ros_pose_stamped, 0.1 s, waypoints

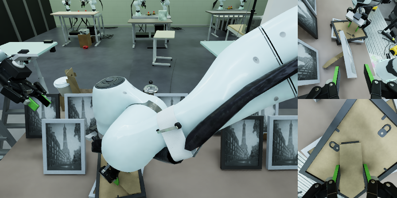R 269 135 49, 0 2 -100, 79 -62 -1, 49. L 417 416 229, -34 -73 -59, -92 14 36, 53. Camera -68 47 565, 84 0 -54, 0 -100 0
right_pose: {position: {x: 0.2695, y: 0.1353, z: 0.0486}, orientation: {x: -0.899, y: -0.437, z: -0.004, w: 0.010}}
right_gripper: {position: 0.0488}
left_pose: {position: {x: 0.4172, y: 0.4159, z: 0.2288}, orientation: {x: 0.640, y: -0.623, z: 0.146, w: 0.426}}
left_gripper: {position: 0.0525}

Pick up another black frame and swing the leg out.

right_pose: {position: {x: 0.2696, y: 0.1352, z: 0.0487}, orientation: {x: -0.899, y: -0.437, z: -0.002, w: 0.009}}
right_gripper: {position: 0.0092}
left_pose: {position: {x: 0.4172, y: 0.4161, z: 0.2286}, orientation: {x: 0.640, y: -0.623, z: 0.147, w: 0.425}}
left_gripper: {position: 0.0518}
